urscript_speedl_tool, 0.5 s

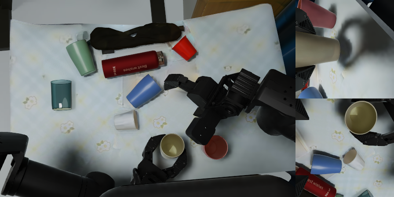R 89 875 133, -38 92 7, -74 -35 58, 108. L 74 924 5, 49 64 59, -80 7 59, 66. Camera 1009, 0 99 15, 100 0 0

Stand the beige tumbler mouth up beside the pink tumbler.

speedl(in_tool([-0.010, 0.072, 0.071, -0.14, 0.40, 0.18]), a=5) # right
rq_move(0) # right
speedl(in_tool([0.039, -0.002, 0.022, 0.12, -0.29, 0.25]), a=5) # left
rq_move(110) # left
